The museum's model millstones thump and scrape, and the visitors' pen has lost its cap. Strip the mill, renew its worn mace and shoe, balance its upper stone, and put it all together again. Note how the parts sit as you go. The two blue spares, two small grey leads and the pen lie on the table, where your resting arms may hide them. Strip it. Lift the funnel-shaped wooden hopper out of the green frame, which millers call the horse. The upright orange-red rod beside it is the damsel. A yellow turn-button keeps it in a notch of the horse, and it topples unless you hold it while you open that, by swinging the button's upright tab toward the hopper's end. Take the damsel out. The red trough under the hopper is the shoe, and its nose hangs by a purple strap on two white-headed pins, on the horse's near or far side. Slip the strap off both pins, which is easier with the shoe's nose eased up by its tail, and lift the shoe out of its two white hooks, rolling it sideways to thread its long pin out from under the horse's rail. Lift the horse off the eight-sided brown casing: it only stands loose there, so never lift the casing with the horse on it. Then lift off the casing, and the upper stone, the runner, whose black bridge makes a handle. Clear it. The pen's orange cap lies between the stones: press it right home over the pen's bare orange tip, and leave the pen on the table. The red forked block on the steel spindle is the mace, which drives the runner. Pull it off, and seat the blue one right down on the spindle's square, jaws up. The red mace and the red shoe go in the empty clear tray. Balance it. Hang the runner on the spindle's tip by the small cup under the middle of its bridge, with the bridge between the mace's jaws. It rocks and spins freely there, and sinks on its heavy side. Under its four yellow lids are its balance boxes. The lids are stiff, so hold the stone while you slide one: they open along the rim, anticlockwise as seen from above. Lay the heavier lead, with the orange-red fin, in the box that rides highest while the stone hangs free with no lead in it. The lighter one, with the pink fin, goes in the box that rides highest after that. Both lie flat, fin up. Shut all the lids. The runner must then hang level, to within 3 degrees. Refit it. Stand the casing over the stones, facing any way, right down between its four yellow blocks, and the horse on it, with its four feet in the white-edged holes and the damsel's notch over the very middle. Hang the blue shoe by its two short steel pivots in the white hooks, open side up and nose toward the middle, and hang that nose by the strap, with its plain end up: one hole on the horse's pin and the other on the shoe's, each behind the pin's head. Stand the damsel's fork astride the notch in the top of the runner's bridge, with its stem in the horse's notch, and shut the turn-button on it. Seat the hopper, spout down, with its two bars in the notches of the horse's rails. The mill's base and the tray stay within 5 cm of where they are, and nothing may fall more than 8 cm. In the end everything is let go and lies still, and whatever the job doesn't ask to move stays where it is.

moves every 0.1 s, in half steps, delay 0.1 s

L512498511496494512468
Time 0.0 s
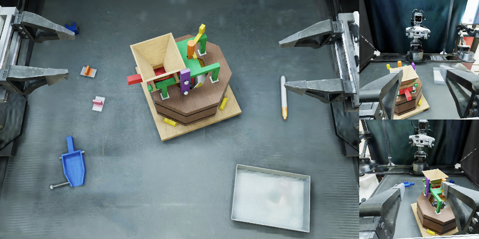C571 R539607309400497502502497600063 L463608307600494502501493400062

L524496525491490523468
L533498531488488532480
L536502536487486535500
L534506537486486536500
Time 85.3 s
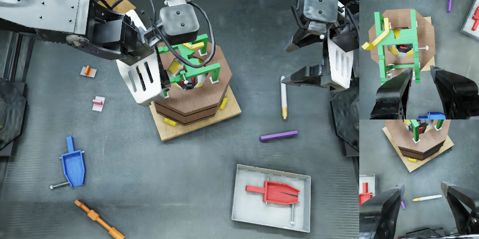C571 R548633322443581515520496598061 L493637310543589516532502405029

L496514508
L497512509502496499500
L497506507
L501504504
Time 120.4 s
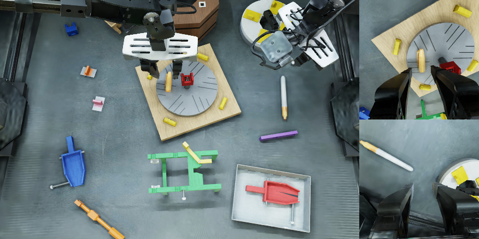C571 R562664342488599507446488583031 L495669328508600500600492493031

R494512463499456498500 L504492507
R496514462501456497500 L504494507
R495516460499454496500 L506492508
R496514462499454496500 L504494507
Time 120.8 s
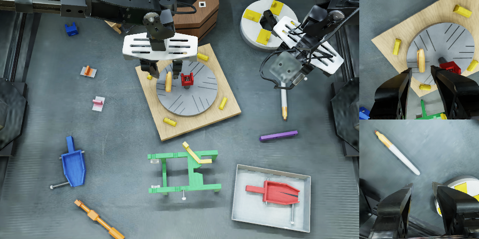C571 R562666337489599504425489566031 L495669328508600500600492493031

R497516463499454496500 L504492507
R499518462501454494500 L506492508
R499518462500454493500 L503496505
R498514472498468494500 L501498504
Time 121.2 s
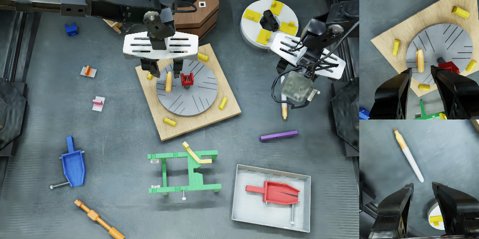C571 R563668332490599502410490542031 L496668329508600500599492494031

R498512475499472496500
R498514475499472496500
R498514472499470496500
R500510478498480497500
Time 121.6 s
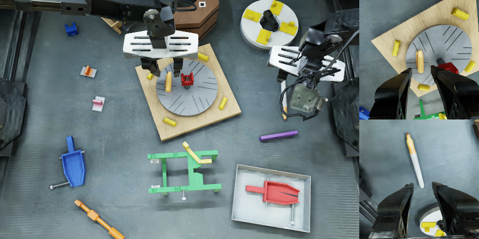C571 R563670329492600501404492525031 L496668329508600500600492495031

R501510480498482497500
R503510479499480496500
R502512477498476494500
R502512477498476494500
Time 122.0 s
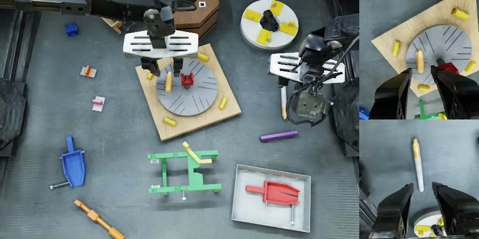C571 R563671326493600501401493514031 L496668329508600500600492495031

R502510484499486496500
R498506487499492498500
R501506490
R499504488
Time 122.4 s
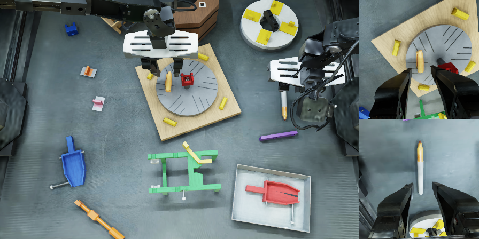C571 R564672325494600500400494507031 L496668329508600500600492495031

R501504490
R499502491
R499502491
R499502491
R499504491
R499502491
R499502491
R499502491
R499502491
R499502491
R499504491
R499502491
R499502491
R499502491
R499504491
R499502491
R496502491
R499502491
R499502491
R499502491
R499502491
R496502491 L501492497504518499500
R499502491 L501484494506534498500
R496502491 L501482494506544498500
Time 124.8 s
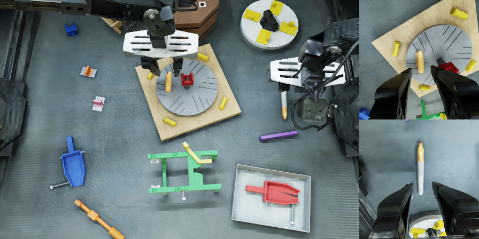C571 R564672325494600500400494506031 L496668329508600501599492489031

R499502491 L503480491506546498500
R499502491 L503480491505546497500
R497502492 L503480491506546498500
R498502489 L502482492506546498500
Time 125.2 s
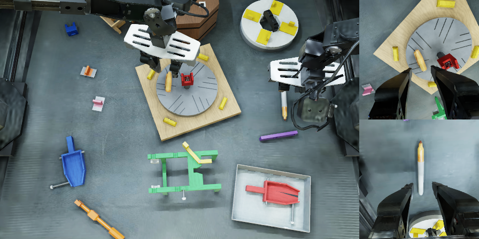C571 R564672325494600500400494506031 L495667328509600502592492463031

R496502491 L503480491505546497500
R496502491 L503480491503546498500
R497502492 L503480493503544498500
R499502491 L502480492504544499500
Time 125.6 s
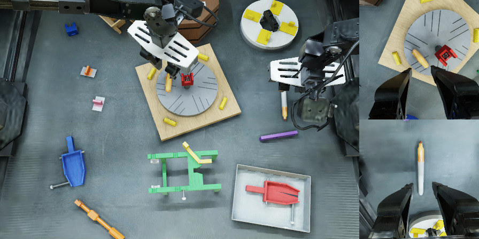C571 R564672325494600500400494506031 L493665328509600502578494438031

R499502491 L503482491504546499500
R499502491 L503480491506546498500
R498502489 L503480491505546497500
R498502489 L503480493505546497500
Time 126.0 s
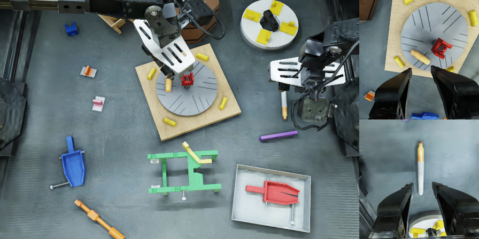C571 R564672325494600500400494506031 L492663327510600503558496419031

R499502491 L503482493505546497500
R499502491 L504478492505544497500
R498502489 L504480492503544498500
R499502491 L503480491504546499500
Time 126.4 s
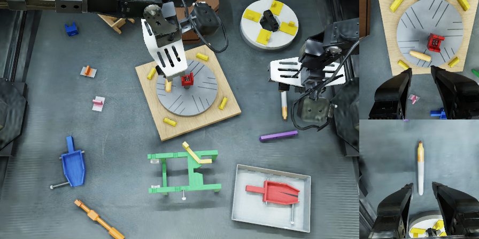C571 R564672325494600500400494506031 L491662328511599503534499406031

R497502492 L503482491506546498500
R496502491 L503480491505546497500
R499502491 L502480489503546498500
R499502491 L502482492503544498500
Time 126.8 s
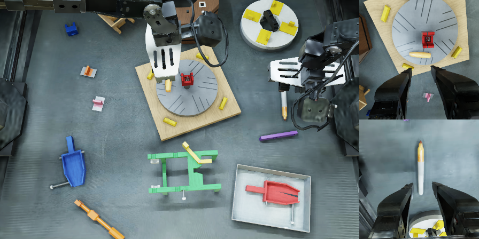C571 R564672325494600500400494506031 L490660328511599503506502400031

R498502489 L503484491503544498500
R496502491 L503484491503544498500
R499502491 L502482489503546498500
R496502491 L499486488504546499500
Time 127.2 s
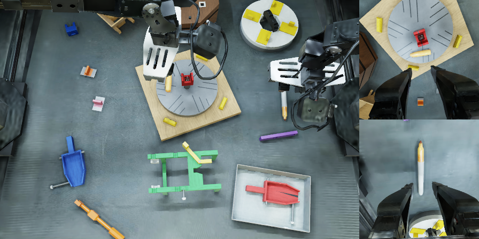C571 R564672325494600500400494506031 L489659329511599502479505402031

R499502491 L498488489504544499500
R496502491 L498490489504544499500
R496502491 L498492489502546499500
R499502491 L498494489503546501500
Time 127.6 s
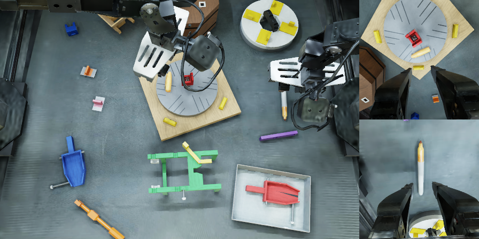C571 R564672325494600500400494506031 L488658330512599502453508412031

R499502491 L495496489503544501500
R497502492 L495500489503544501500
R496502491 L494502487503546501500
R499502491 L497502488504546499500
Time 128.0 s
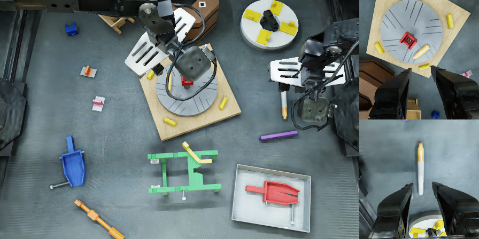C571 R564672325494600500400494506031 L488657331513599502430510429031

R499502491 L495504489503544501500
R496502491 L495506489503544501500
R497502492 L496510491503544501500
R497502492 L497520488503544501500
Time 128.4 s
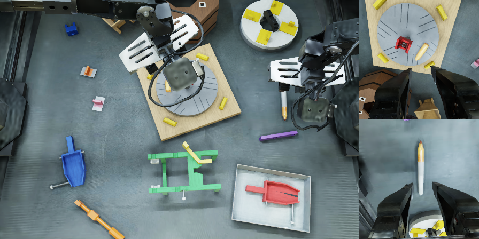C571 R564672325494600500400494506031 L488658332513599502413512451031

R496502491 L494530487501544502500
R496502491 L494526487501530502500
R499502491 L494528487499526503500
R499502491 L495530489499526503500
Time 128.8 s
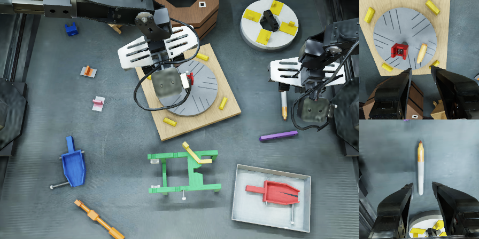C571 R564672325494600500400494506031 L489661333513599501405513473031

R499502491 L492534488501526504500
R498502489 L492528488499518503500
R496502491 L492528488499516503500
R496502491 L492530488501518504500
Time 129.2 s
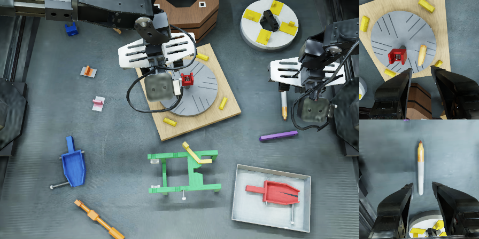C571 R564672325494600500400494506031 L489664333514599501402514486031

R498502489 L493530490501522504500
R499502491 L495532489499522506500
R499504491 L493528490498516504500
R496502491 L492520488498508504500
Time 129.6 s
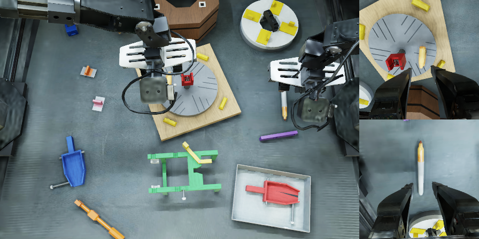C571 R564672325494600500400494506031 L489666334514599501401514498031

R496502491 L492516491
R499502491 L492516491
R499502491 L491516489
R498502489 L492516491
R496502491 L492514491
R499502491 L492514491
R499502491 L492514491
R499502491 L492516491
R496502491 L492514491
R499502491 L491516489
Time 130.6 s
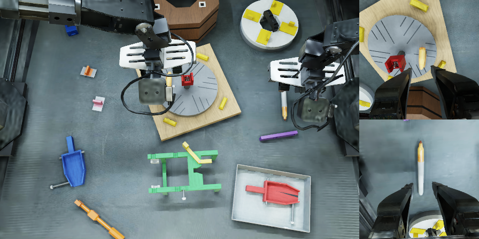C571 R564672325494600500400494506031 L489667334514599501401514500031

R497502492 L494512492
R496502491 L496510491
R497502492 L494510492
R499502491 L494508492
R499502491 L494508492
R499502491 L494508492
R499502491 L494508492
R499502491 L496508493
R499502491 L494508492
R499504491 L496508493
R497502492 L496508493
R499502491 L496508493
R498502489 L496508493
R496502491 L496508493
R499502491 L496508493
R499502491 L496506493
R496502491 L496506493
R501528487497500495500 L497532495498502504500
R508554483496498493500 L499558496494502506500
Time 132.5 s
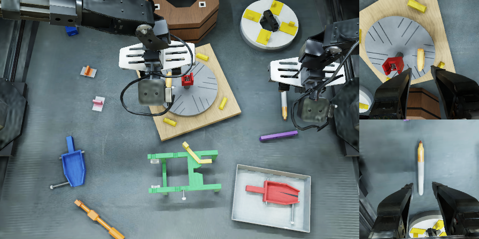C571 R564673325494600500400494506031 L489669333513599500401513500031

R508560483496498493500 L499564496494502506500
R504550485 L498554497
R504532488 L497532499
R501516490 L496516501
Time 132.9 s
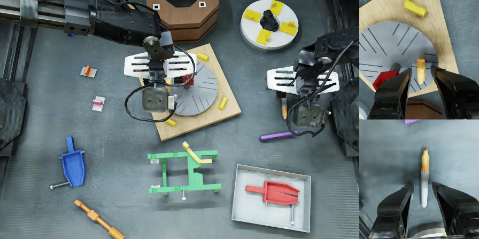C571 R565681324496600499400496506031 L490677333511599498401511501032

R502508489498500497469 L496516501498498501468
R501506490498498497469 L496516501498498501468
R501504490499498498482 L496514501498498501482
R499504488499500498490 L493516500499498503489
